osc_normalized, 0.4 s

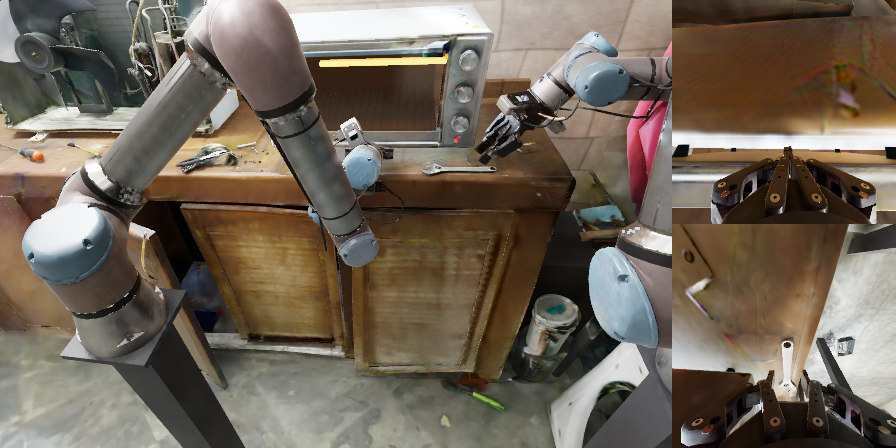R 536 -203 50, -4 61 -79, -100 -5 1, 45. L 598 80 21, 93 2 -37, -2 100 0, 0. Camera -355 -16 577, 74 17 -65, 16 -98 -7

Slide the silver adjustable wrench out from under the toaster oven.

[0.000, 0.000, -0.003, 0.000, 0.000, 0.000, -0.03, -0.001, 0.002, 0.005, 0.001, 0.000, 0.000, 1.00]
